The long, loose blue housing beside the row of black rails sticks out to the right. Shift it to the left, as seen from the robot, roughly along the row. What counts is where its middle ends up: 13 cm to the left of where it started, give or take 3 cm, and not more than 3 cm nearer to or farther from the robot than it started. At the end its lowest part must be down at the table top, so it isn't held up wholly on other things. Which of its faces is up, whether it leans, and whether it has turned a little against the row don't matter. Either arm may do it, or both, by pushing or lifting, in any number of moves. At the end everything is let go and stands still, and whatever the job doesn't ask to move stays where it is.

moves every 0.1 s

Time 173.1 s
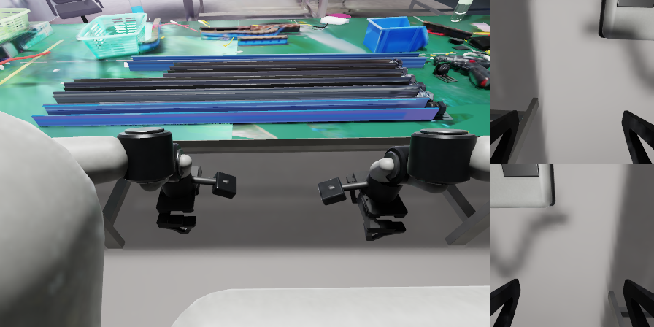C546 R559617318501600499502501600089e613529265 L464615323498600504501504400089e412527266

R503494513 L503495511
R505489525501499500500 L505491522
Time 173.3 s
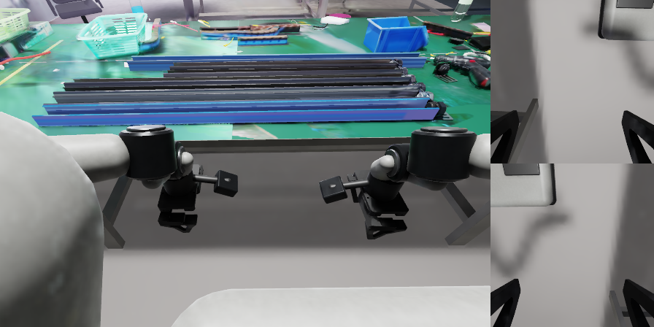C546 R561616321502600498503502600089e612529266 L465614325498600504501504400089e413528268

R506484535503499500490 L506487530501499500490
R504484533502498501490 L507487530501499500490
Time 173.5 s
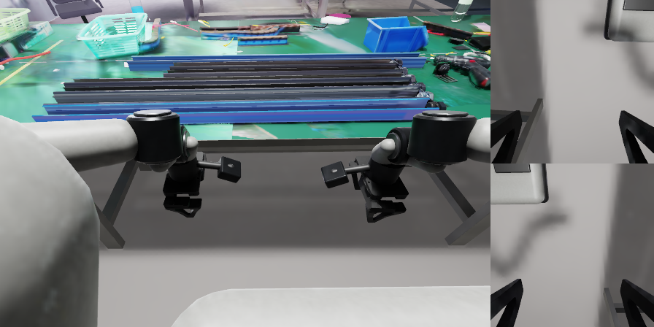C546 R562613328502600500502500600082e612528267 L467611331498600505501505400081e414528271

R504486531501499501495e494492510 L506489528500500500495e511497518
R505486531501499501494e493493511 L507489529500500500494e512496519
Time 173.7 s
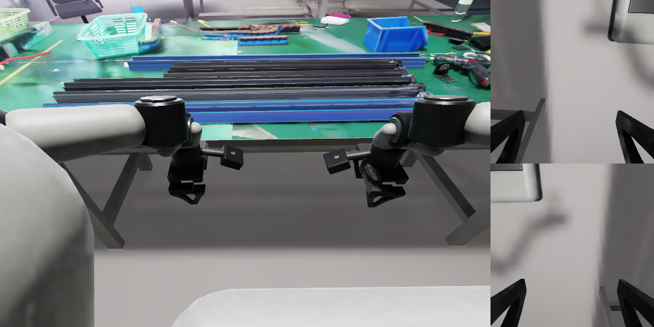C546 R565610334502600501502499600078e611527269 L468608338498600506502506400077e416528275

R503484533501498501494 L508486530500500500494
R502486531 L510489526
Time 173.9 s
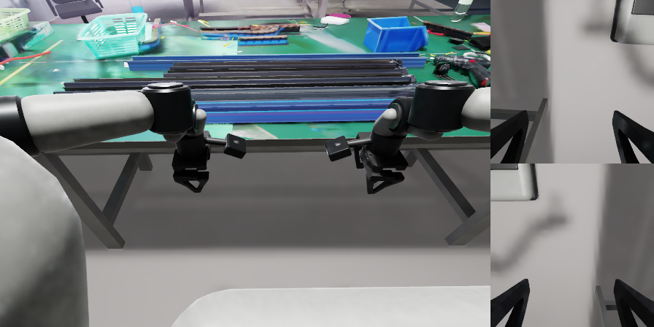C546 R566608341501600501502499600073e610526271 L470606343499600504503505400073e419528278

R503487531501499500493 L509489529500501500493
R503486533501498500493 L508489530500501500493
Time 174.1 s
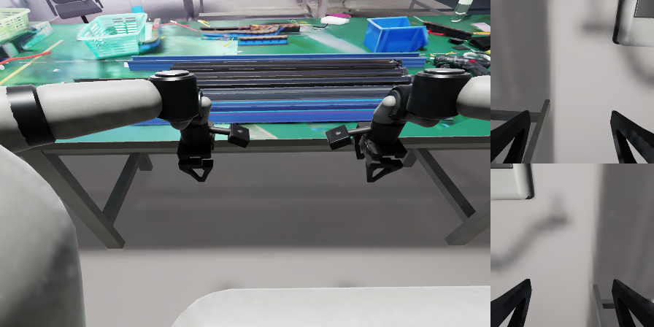C546 R567605347501600501502499600068e608527274 L472604348499600504502504400067e421529282

R503486533 L507488530
R504486533502499501494 L508488530501500500494
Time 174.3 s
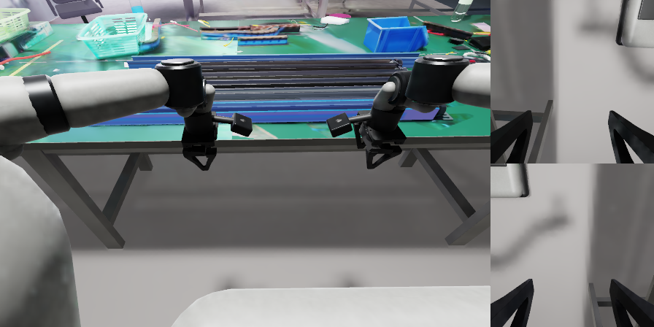C546 R569602354501600502501498600065e607527277 L474602354499600504503504400064e424529285

R504487533502498501494 L508489531501500500494
R504488532 L508490530
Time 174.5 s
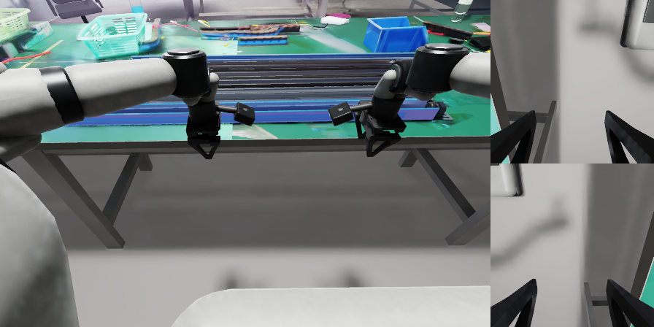C546 R571600360501600503501497600060e605528279 L475600360500600505503505400059e427530289

R503488532501499500493 L508490529500501501493
R502488533501498500493 L509489530500501501493
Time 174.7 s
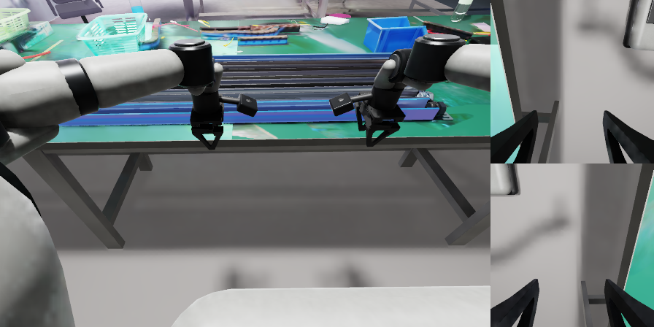C546 R572598367501600503501497600055e603529283 L477598366500600504503504400054e431530292

R502488532 L509489530
R502489531501498501494 L508490529501500500494
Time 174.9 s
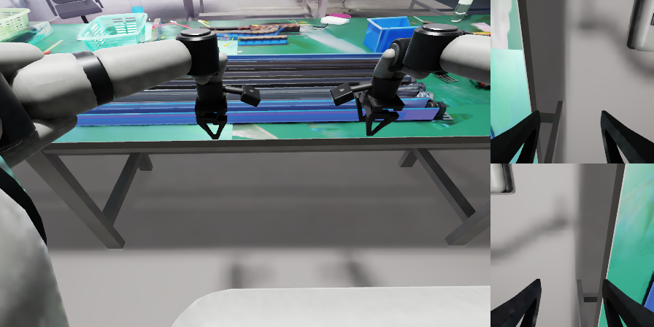C546 R574596373501600504500496600052e601530286 L479595372500600505503505400051e435530295

R501490529501498501494 L507491526501500500494
R501491525 L506493522
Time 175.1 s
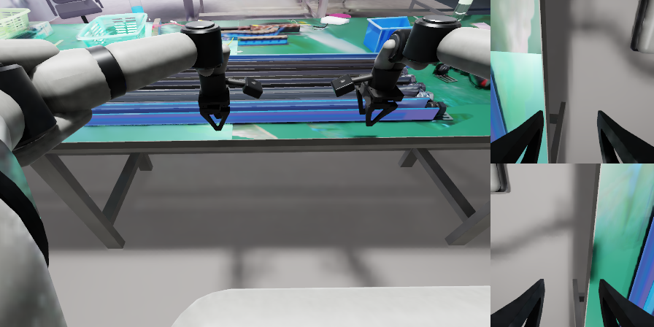C546 R576594379500600504500496600047e598531289 L480594377500600506503506400046e438531298

R499493520e484496513 L505494518
R497495512e488493508 L503496511e512492505
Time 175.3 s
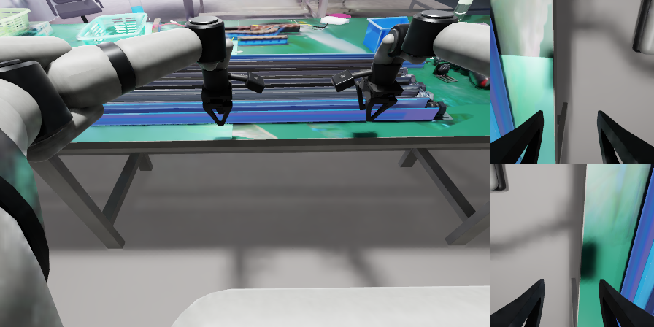C546 R577593382501600504500496600047e595531291 L482593381501600505503505400046e441531300

R496494511502499500495 L501497509e511491504
R496495512502498501495 L500496511
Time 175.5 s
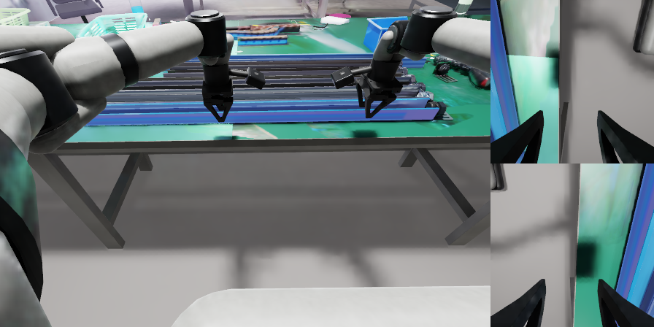C546 R576592384501600505499495600044e594530293 L482591382501600505503505400046e443529300

R498497511 L501498510
R500497509 L501499508
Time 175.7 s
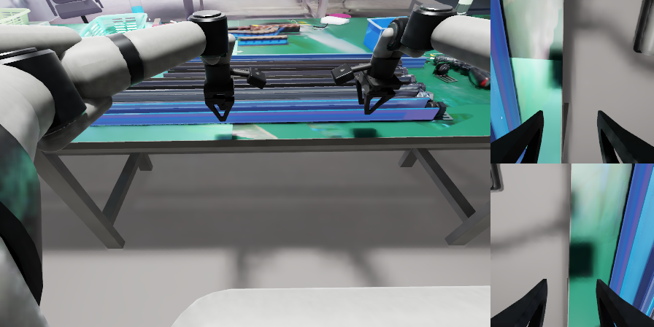C546 R577591386500600506499494600042e592530294 L483592384501600505503505400046e445529301

R499498506 L500498508
R498498506e491493504 L499498506
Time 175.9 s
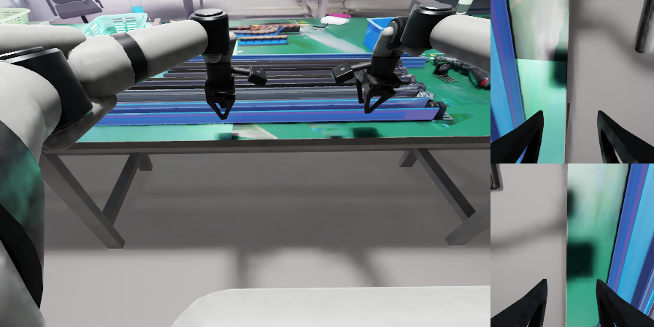C546 R577591387501600505499495600042e591530295 L483591385501600506503506400046e446529302

R498498506e491492504 L499498505e507492501
R497495507 L498498505e508491501
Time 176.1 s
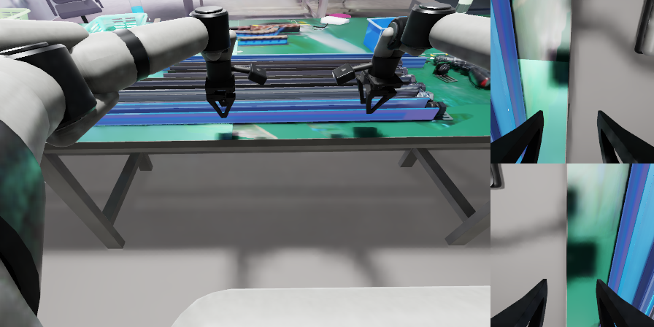C546 R578592388501600504499496600042e589529295 L483591386501600505503505400046e447528302

R495495507 L499497506
R496497505 L500499504
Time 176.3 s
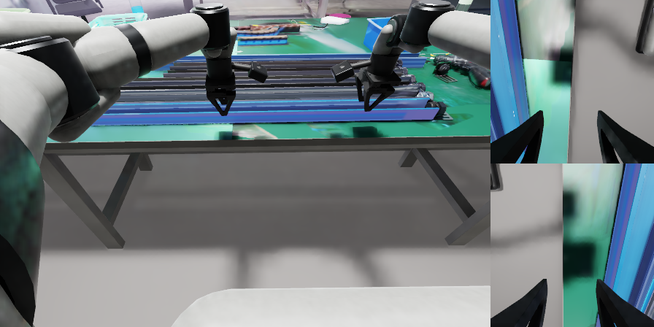C546 R577591389500600505499495600042e589529296 L484590387501600506503505400046e448527302

R498499502 L498501503
R498498502 L497501502
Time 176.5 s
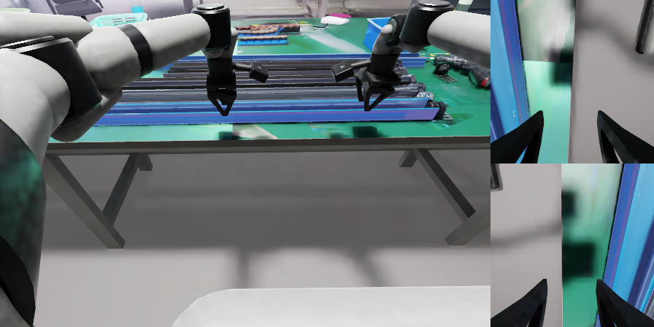C546 R577591389500600505499495600042e588529296 L484590387501600505503505400046e449527303

R498498501 L497501502
R498498501 L497500501
L497500501
L497500501
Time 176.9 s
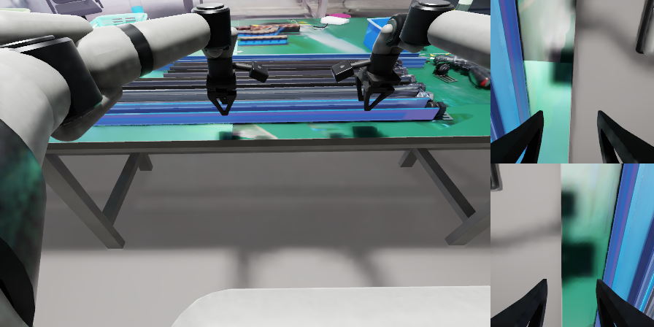C546 R577591389500600505498495600042e588529296 L484590387501600506503506400046e449527303

L498501501
L498501501
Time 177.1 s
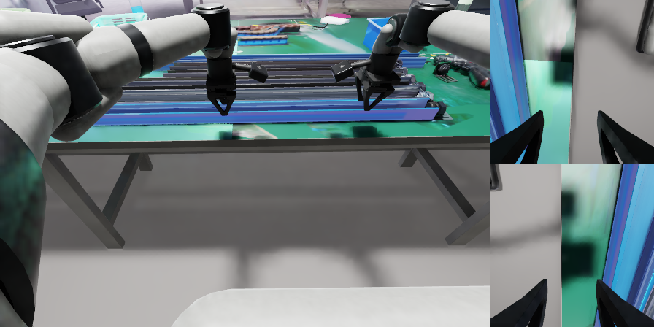C546 R577591390500600505498495600042e588529296 L484590387501600506503506400046e449527303

hold
B505500500
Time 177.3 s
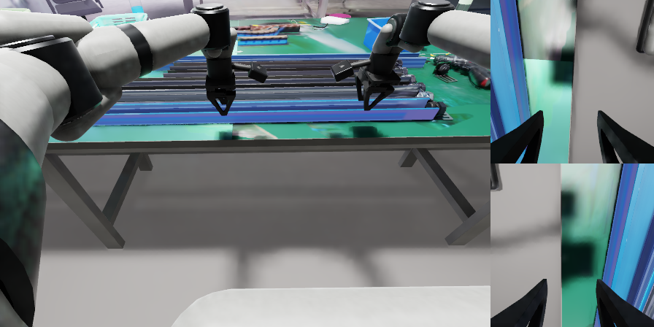C546 R577591390500600505498495600042e588529296 L483590387500600506503506400046e449527303

B510500500
B515500500
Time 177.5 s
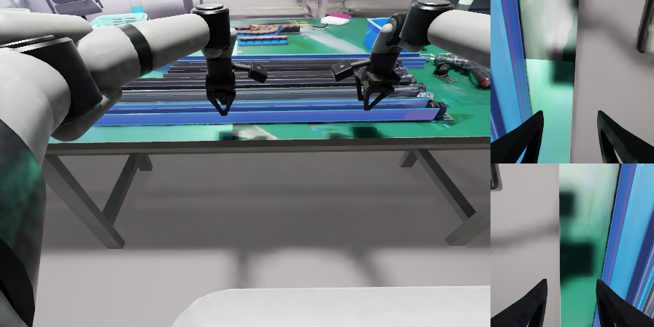C546 R577590390500600505498495600042e588529296 L483590387500600506503506400046e449527303

B518499500
B519499500
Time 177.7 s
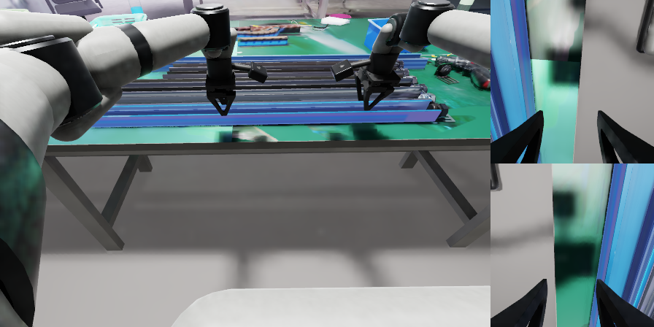C546 R577590390500600505498495600042e588529296 L483590387500600506503506400046e449527303

B519499500
B519499500
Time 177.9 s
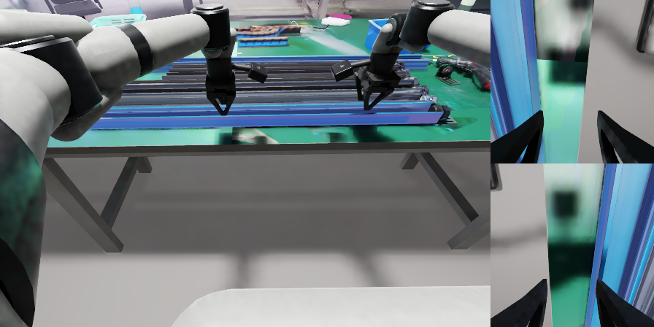C546 R577590390500600505498495600042e588529296 L483590387500600506503506400046e449527303

B519499500
B519499500
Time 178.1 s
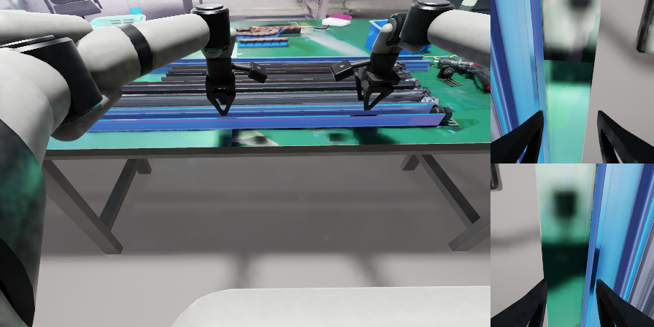C546 R577590390500600505498495600042e588529296 L483590387500600506503506400046e449527303

B519499500
B519499500
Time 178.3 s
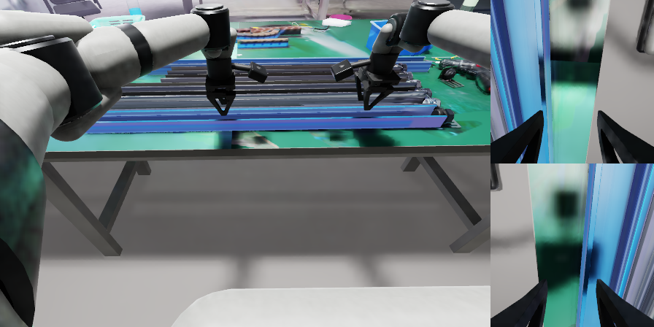C546 R577590390500600505498495600042e588529296 L483590387500600506503506400046e449527303

B519499500
B519499500
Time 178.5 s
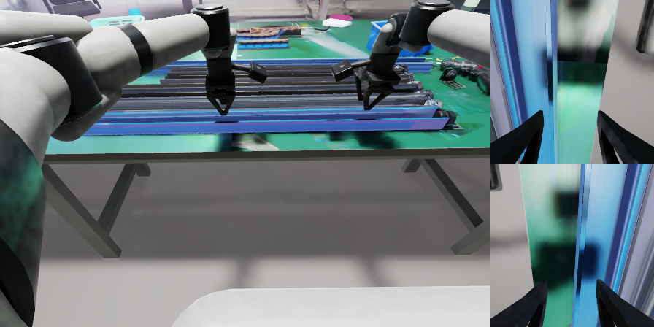C546 R577590390500600505498495600042e588529296 L483590387500600506503506400046e449527303

B519499500
B518498500
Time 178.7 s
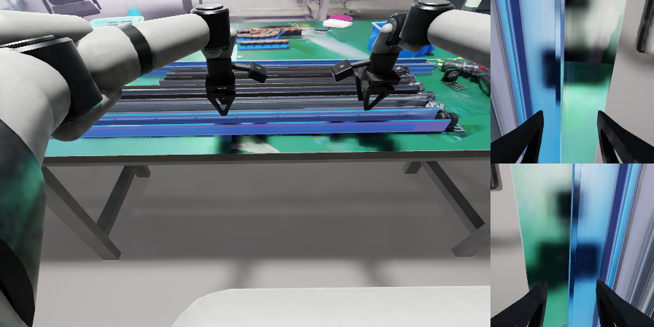C546 R577590390500600505498495600042e588529296 L483590387500600506503506400046e449527303

B518498500
B518498500
